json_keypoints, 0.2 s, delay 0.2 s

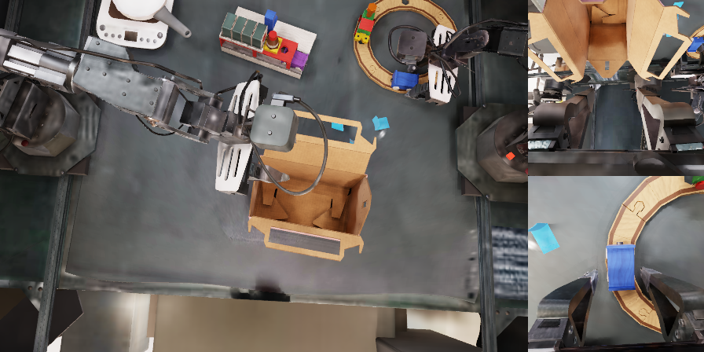R 146 -276 29, 3 33 -94, 99 -13 -1, 50. L -98 -10 279, -10 -71 -69, 99 -14 0, 49. Camera -259 20 928, 20 0 -98, 6 -100 1
{"right": {"points": [142.1, -315.5, 141.8, 111.4, -271.0, 29.1, 180.8, -280.2, 28.4]}, "left": {"points": [-86.1, 75.7, 362.6, -63.6, -14.7, 279.5, -132.1, -5.0, 279.3]}}

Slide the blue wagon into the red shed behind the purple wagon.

{"right": {"points": [141.9, -314.9, 144.3, 126.5, -271.5, 31.7, 166.3, -276.4, 31.5]}, "left": {"points": [-86.1, 75.8, 362.6, -63.3, -14.7, 279.4, -132.4, -5.0, 279.2]}}
